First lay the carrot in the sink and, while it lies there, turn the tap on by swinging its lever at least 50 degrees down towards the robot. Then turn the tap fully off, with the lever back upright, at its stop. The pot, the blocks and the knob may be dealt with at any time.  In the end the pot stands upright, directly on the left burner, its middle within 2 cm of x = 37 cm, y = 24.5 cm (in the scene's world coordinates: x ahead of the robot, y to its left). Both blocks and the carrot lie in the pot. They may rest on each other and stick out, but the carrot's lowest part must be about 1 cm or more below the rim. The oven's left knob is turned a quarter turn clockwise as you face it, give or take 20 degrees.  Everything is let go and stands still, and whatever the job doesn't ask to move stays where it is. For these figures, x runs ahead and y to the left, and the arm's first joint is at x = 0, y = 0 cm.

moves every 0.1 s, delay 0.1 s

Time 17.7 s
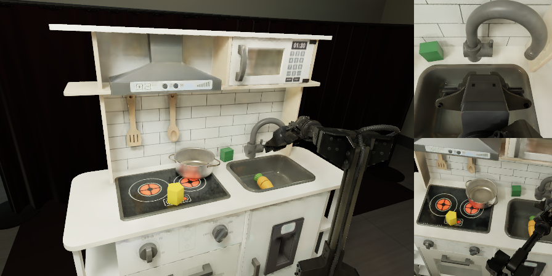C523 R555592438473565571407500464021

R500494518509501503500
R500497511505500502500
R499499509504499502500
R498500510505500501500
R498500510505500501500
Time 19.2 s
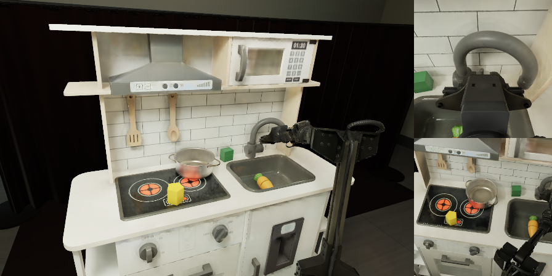C523 R555590451469545584406499466021

R497498500
R497499500
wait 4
R497502505
R494504509
R493506509
R491506507
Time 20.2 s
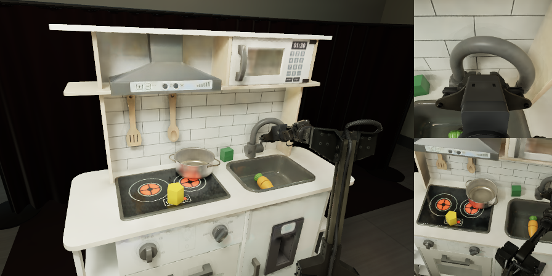C523 R555590453470544585406500467021

R490505506
R493503504
R493504504
R494504505
R494505506
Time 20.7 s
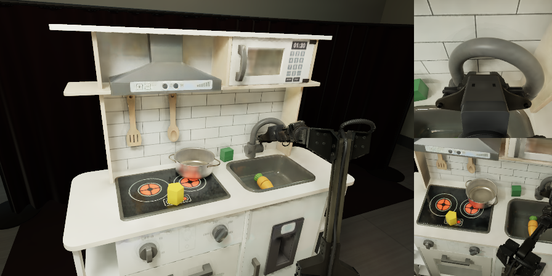C523 R553591456470544585406499467021

R494504504
R495502502500499499486
R495501500500499499486
R495500500500499499493
hold
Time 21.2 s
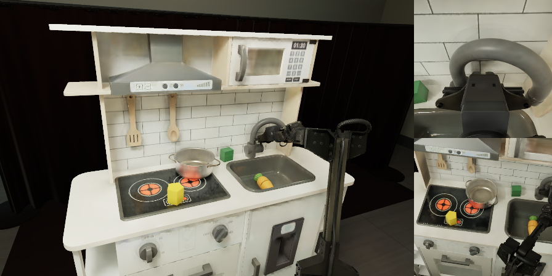C523 R552592457469544584406499466008

hold
hold
hold
hold
hold
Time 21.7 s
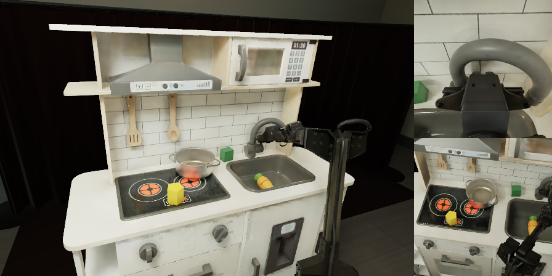C523 R552592457469545584406499466008

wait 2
R502503494
R504505489
R505505487
R506510484
R506508488
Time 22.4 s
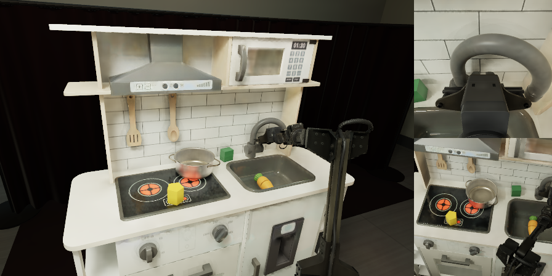C523 R552593456471542586406501467008

R505509488
R504512488
R504511488
R503508491
R502509492
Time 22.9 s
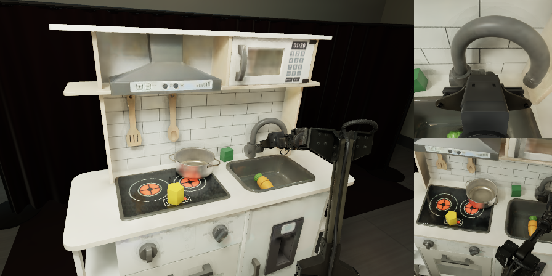C523 R554595452471542586405502467008

R502511491
R502513490497499501500
R503512491497500502500
R502511492
R501509492
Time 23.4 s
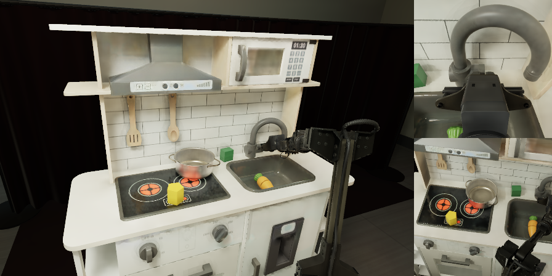C523 R554597451471542586405502468008

R502508493
R502508494
R501507494
R501507494
R501506494
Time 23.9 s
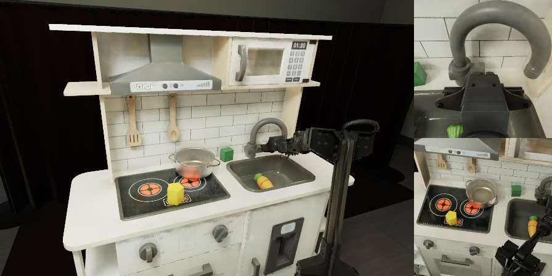C523 R554598450471542586405501468008

R500504496
R500503496
R501503496
R500504497
R500503497
R500504496
R500503496
R500503497
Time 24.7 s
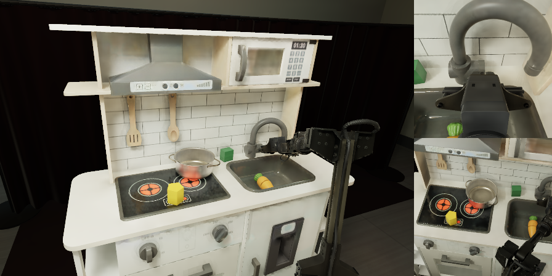C523 R554598450471543586405501468008

R501503497
R500503497
R500503497
R498496500
R497489504
R496483508
R496477512
R495481514
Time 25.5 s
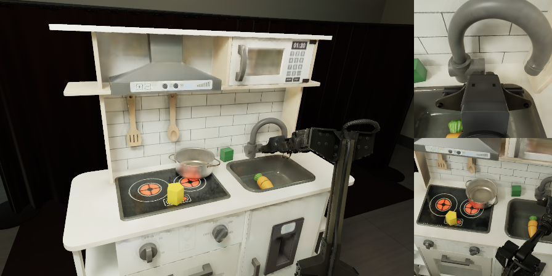C523 R555599450471548583406500467008

R495481516504500501500
R493481516504500501500
R495487511503500500500
R496491510503500500500
R496492511
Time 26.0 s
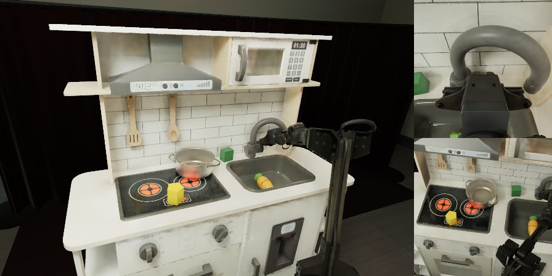C523 R553594454470547583406499466008

R495493512
R496494512
R496495512
R498495510
R497495508503500500514
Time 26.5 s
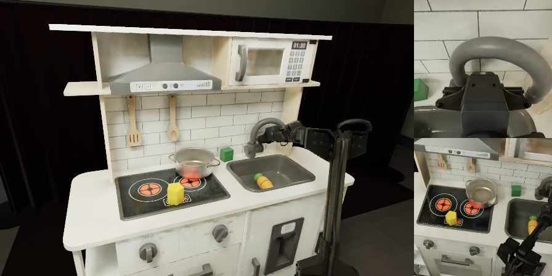C523 R552593457470547583406499466008

R497496508503500500514
R498496505501501501509
R498495504
R498495503
R498497502
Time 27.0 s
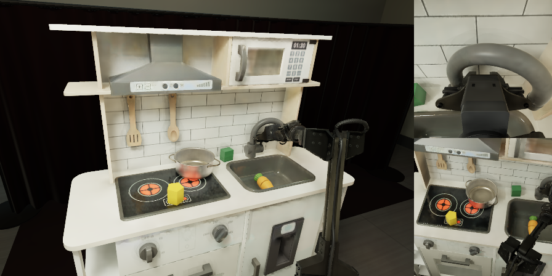C523 R552592459470546584406500466020

R499498502
hold
hold
hold
hold
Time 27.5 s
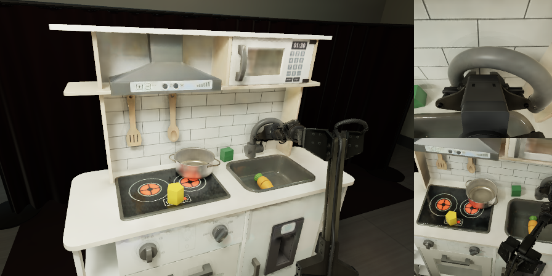C523 R551592459470545584406500466020

R507494488
R514489475
R513489481
R510492477494500498500
R509500466485500495500
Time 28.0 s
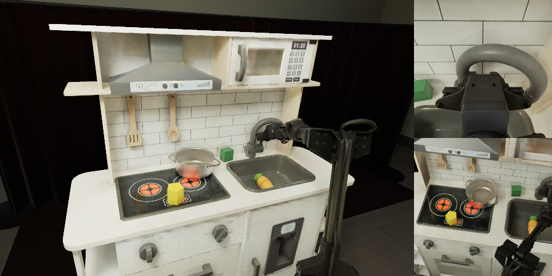C523 R552590454469547583406500465020

R507504462483500493530
R504506463484500493530
R503505476490501496518
R499508477490500496500
R498516470484499494500
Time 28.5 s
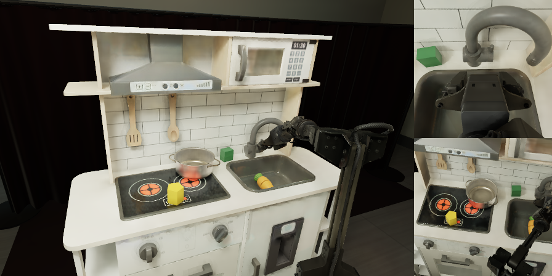C523 R554594439476569568406501466050

R497510478489499496500
R495510482491499497500
R495515479488499496500
R495516480488498496500
R496508487493498498500
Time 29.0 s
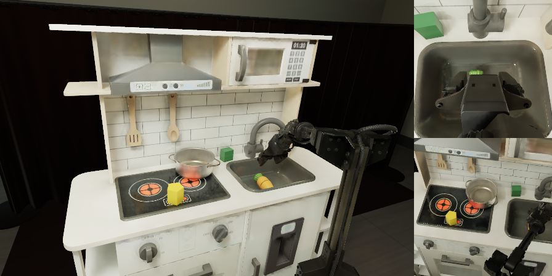C523 R553602429482583552406501466050

R497509491494499498500
R498511492493500497500
R498512492493499498500
R499511493494499498500
R500511493494499498500
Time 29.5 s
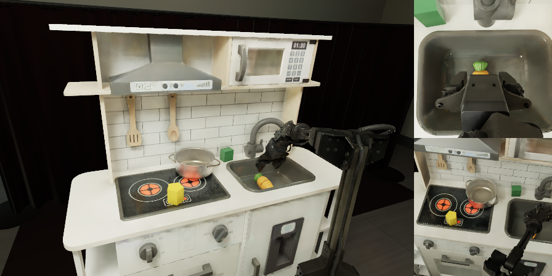C523 R552604426484588546406501465050

R499511493494499499500
R498511494494500499500
R499512494494500498500
R499509494495499499500
R500505495497500500500
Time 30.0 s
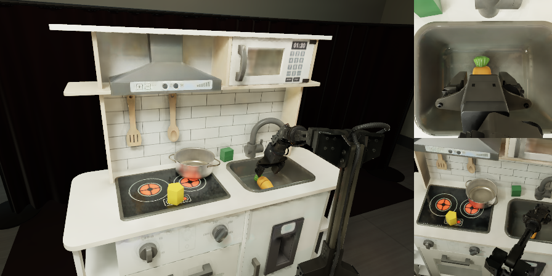C523 R551608425486591540407501464050

R500504496
R501503497
R501503496
R500504496
R500502497
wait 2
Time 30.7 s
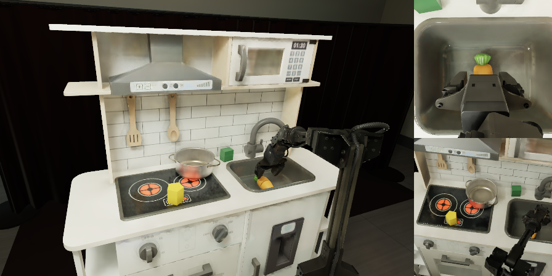C523 R551609424486592538407501464050

hold
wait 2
R500508502
R500515503
R499516503
R499510502
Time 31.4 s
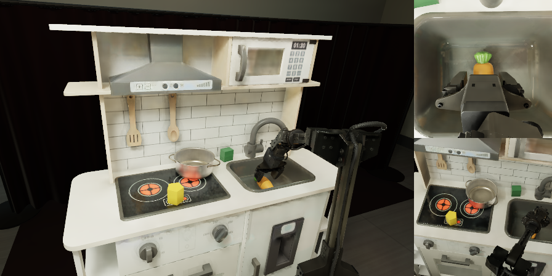C523 R551613424487592536406500465050

R500508502
R500508503
R500509503
R500509503
R499507503
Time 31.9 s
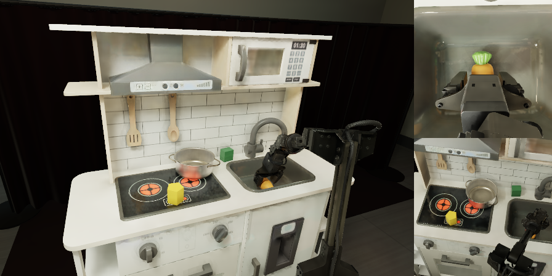C523 R552617424487592536406501465050

R499507502
R499507502
R499505502500499500476
R499503502500499500476
R500501501501500501486
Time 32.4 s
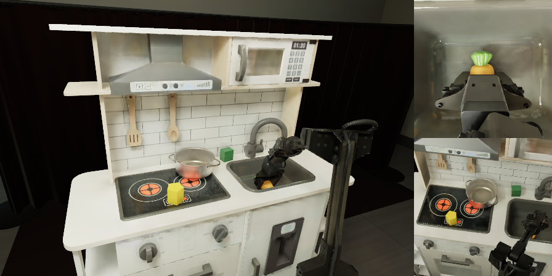C523 R552620425487593535406501465038

R500500502501500501490
R500500502501500500490
R500500502501500500490
hold
hold
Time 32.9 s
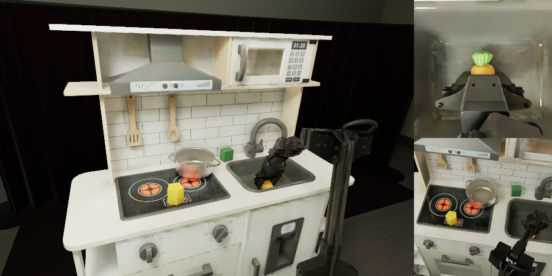C523 R551620425487592536407501464037

hold
hold
R503476497500501501490
R505452495500503501490
R498440489502507502490
R491434488506511502490
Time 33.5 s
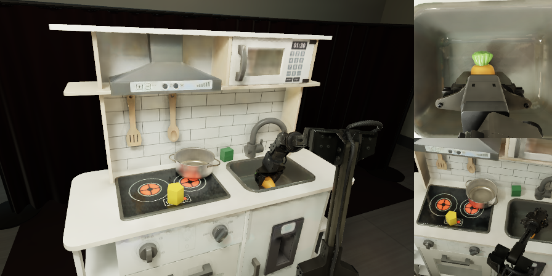C523 R551613422486594532406497467037

R475442487505511501490
R460447488505510502490
R455462491504506502490
R459474494504504501490
R462480495503504501490
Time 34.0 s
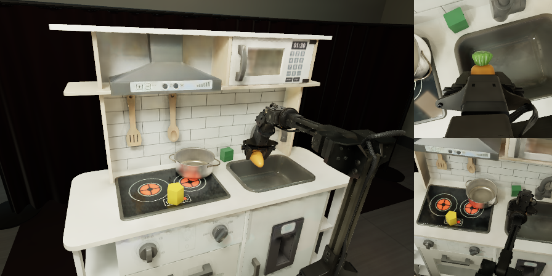C523 R538591418490592539401495487037

R473485496502502500490
R472489498502503501490
R468491499501506501490
R461491499501505501490
R470494498
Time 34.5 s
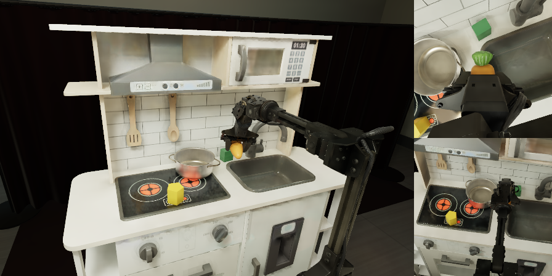C523 R523584417492590543400492498037

R471497499501503500490
R468497502501507501490
R464498502501505501490
R471500501501503500490
R477503502501503500490
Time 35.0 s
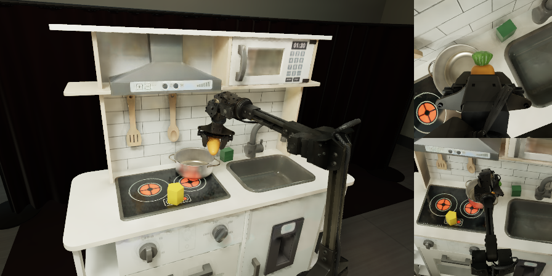C523 R508583418493589545401490506037

R481503505500504500490
R483503505500503500490
R487503505501503500490
R491502503
R492500502501502500490
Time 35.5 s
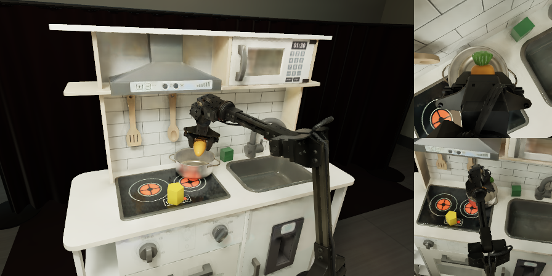C523 R499586420495589545401489511037

R494499503
R494499502501502500490
R494500502501503500490
R494499502
R496498502
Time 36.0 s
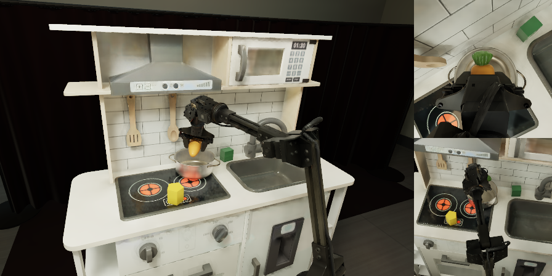C523 R496587422495589546402488513037

R499497501
R501497500
R501497500
R501496500
R501496500
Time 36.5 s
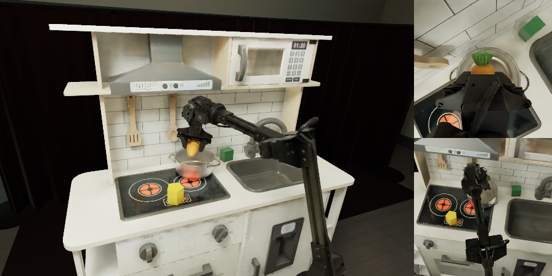C523 R495587422496589546402488514037

R501498500
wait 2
R500512500
R500524500
R500522499
R500519499
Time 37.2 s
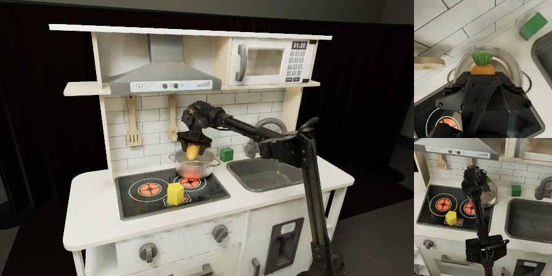C523 R495591422496589546402488515037

R499518500
R500517499
R500513499
R500512499
R500512500
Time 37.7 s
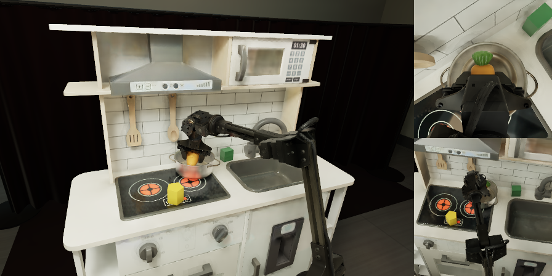C523 R495597422496588547402487515037

R500509499
R500508499
R500510499
R499511500
R499509500
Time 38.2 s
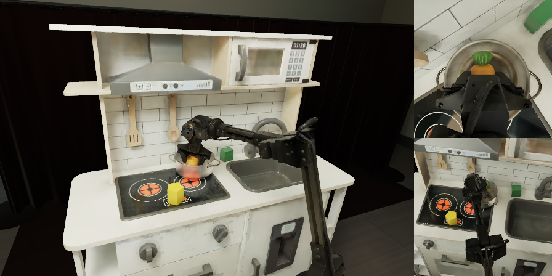C523 R495600422496588547402487515037

R500506499499500499514
R500504499499500500508
R501504499499500500505
R500504499
R500504499
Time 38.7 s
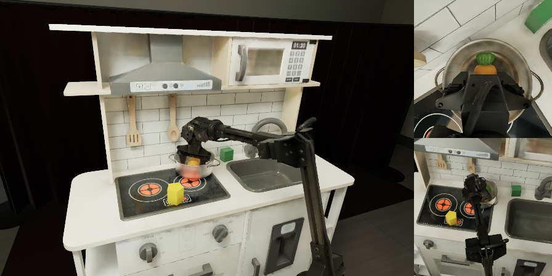C523 R495601422496588547402488515045

R500504499
R500503499
hold
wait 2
R500476500
R499452499
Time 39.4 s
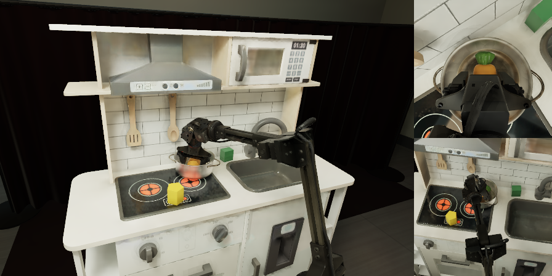C523 R495601422497589546402489516045

R496453489504492500500
R494467478507485500500
R492475468508482501505
R493482464508481500505
R493485462508481500500
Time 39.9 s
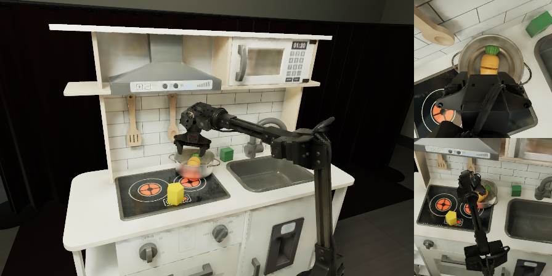C523 R493588414490586549401490497048

R493486462509481500500
R493489462509481500500
R493491462508481500500
R495492476505489501500
R495495480505490500500
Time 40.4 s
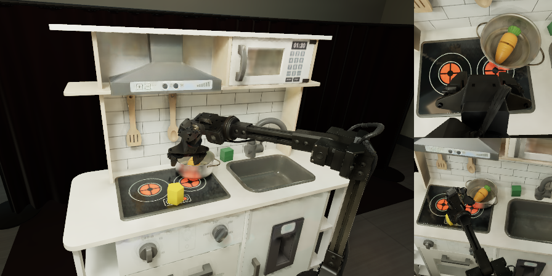C523 R489586397475581554406494466049

R495498479505489500500
R496499478505488500500
R497496486504492500500
R497499490503494500500
R497503492504493500500
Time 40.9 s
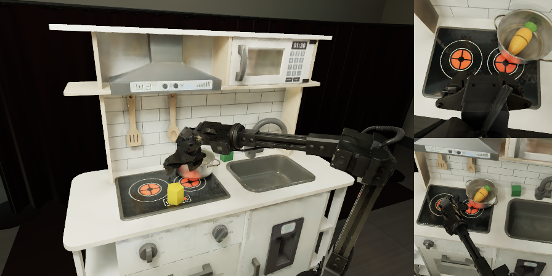C523 R487587389468578554412496453049

R498504493503493500500
R499503494503495500500
R499501495503496500500
R498501494502495500500
R498501494502495500500
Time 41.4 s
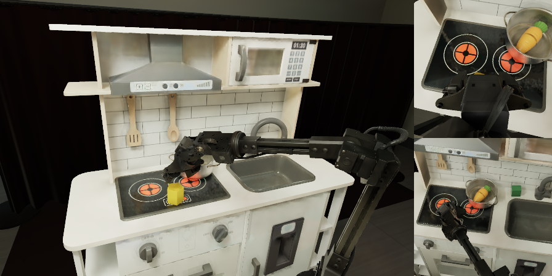C523 R485590386464576554417499445049

R499501495502496500500
R499499497502497500500
R500497499
R501496500
R501496500
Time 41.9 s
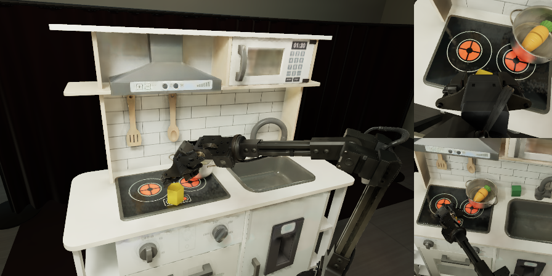C523 R485592385462576553419500442049

R500496500
R501497500
R500497500
R500498500
hold
hold
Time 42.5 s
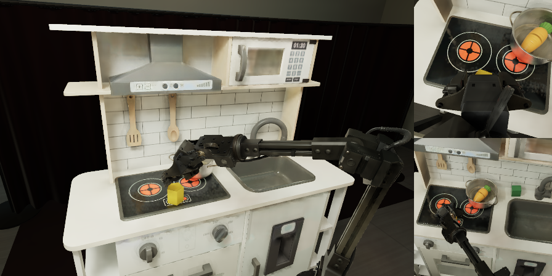C523 R485591384461575553419500441049

R498508501
R497516502
R497518501
R498518501
R499516501
R498514501
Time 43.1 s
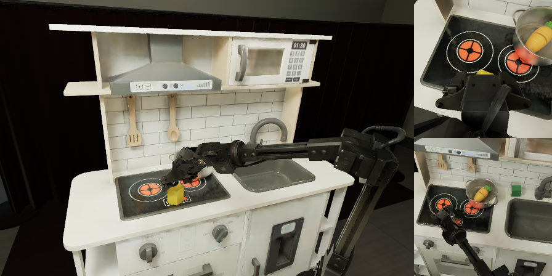C523 R484595385459573554420500440049

R499512501
R499512501
R499510500
R499510501
R499510501
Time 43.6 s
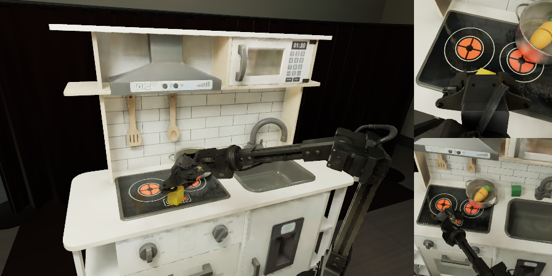C523 R483599386460573554420500440049

R500508500499501499478
R500506500499501499478
R500505500499501499487
R500504500499501500490
R500504500499501500490
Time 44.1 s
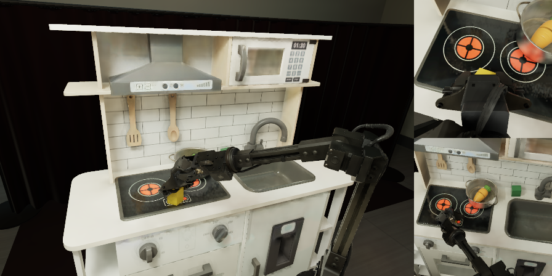C523 R483600386460573555420501440038

R500505500499501499490
R500504500
R500503500
R500503500
R500503500
R500503500
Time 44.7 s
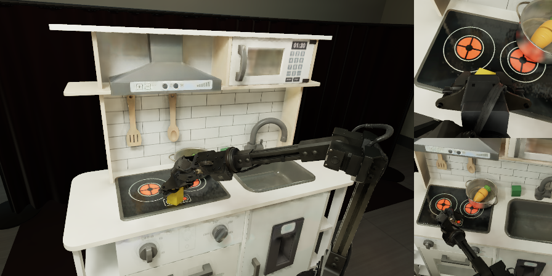C523 R483600386460573555419500441038

R500502500
hold
R505482503499495500490
R509462507500490500490
R514454519501487502490
R519452533502486505490
